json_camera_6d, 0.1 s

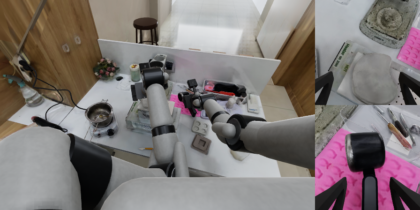R 178 -27 890, -19 -4 98, 96 -21 17, 57. L -47 -53 707, -12 11 99, 98 -16 14, 89. Base. Camera 679, -1 -69 -72
{"right": {"position": [0.178, -0.027, 0.890], "rotation": [-0.201, -0.977, -0.074, 0.962, -0.211, 0.175], "gripper": 0.057}, "left": {"position": [-0.047, -0.053, 0.707], "rotation": [-0.168, -0.982, 0.086, 0.978, -0.155, 0.138], "gripper": 0.089}, "base": [0.000, 0.000, 0.000]}

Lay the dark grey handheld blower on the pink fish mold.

{"right": {"position": [0.184, -0.025, 0.891], "rotation": [-0.202, -0.977, -0.062, 0.963, -0.210, 0.167], "gripper": 0.060}, "left": {"position": [-0.047, -0.053, 0.707], "rotation": [-0.168, -0.982, 0.086, 0.978, -0.155, 0.139], "gripper": 0.090}, "base": [0.000, 0.000, 0.000]}
